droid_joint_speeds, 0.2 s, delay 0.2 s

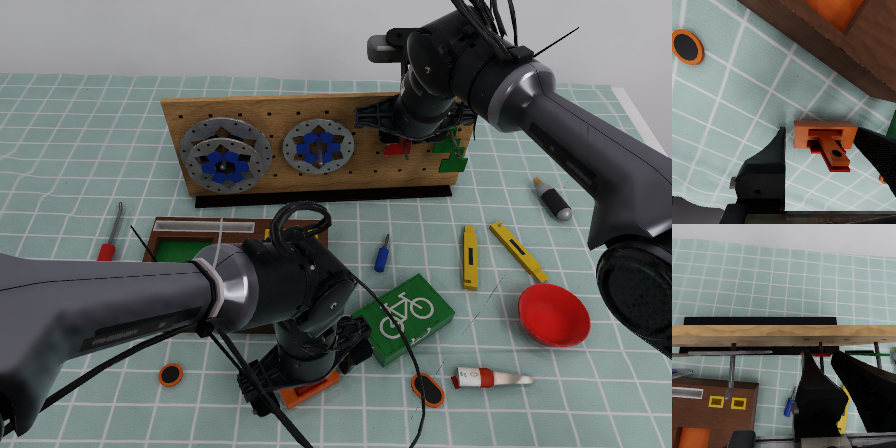R joints 27 130 -124 -11 59 25, 529 -68 135, 52 5 -85, 9 -100 -1, 31. L joints -51 108 -66 3 50 -80, 235 49 15, 1 1 -100, 50 -86 0, 85. Camera 34 32 551, 63 -2 -78, 0 -100 3

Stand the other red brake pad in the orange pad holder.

[0.00, -0.02, 0.02, 0.00, -0.01, 0.00, 0.76, 0.00, 0.00, 0.00, 0.00, 0.00, 0.00, 0.18]
